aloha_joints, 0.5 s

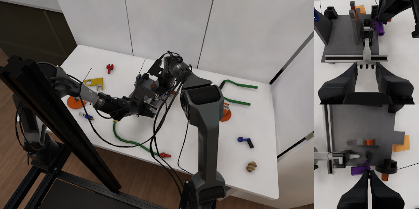R joints 30 120 -91 3 50 -48, 400 -64 96, 17 17 -97, 96 -25 12, 6. L joints -60 111 -54 84 31 -115, 306 1 76, 65 -17 -74, -29 -96 -4, 35. Camera -159 -195 799, 55 16 -82, 29 -96 0
[-1.043, 1.946, -0.949, 1.463, 0.550, -2.009, 0.35, 0.522, 2.098, -1.585, 0.055, 0.877, -0.834, 0.06]

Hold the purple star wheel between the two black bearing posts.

[-1.025, 1.961, -0.983, 1.432, 0.545, -1.974, 0.00, 0.522, 2.098, -1.585, 0.055, 0.877, -0.834, 0.00]
